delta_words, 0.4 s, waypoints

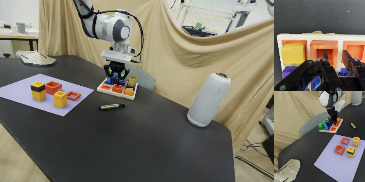R -50 309 686, 4 100 0, -99 4 10, 32. Camera 372, 10 43 90, 97 -23 0

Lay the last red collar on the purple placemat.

R left 3 down 1 away 10 ccw 1 tipleft 2 open 1
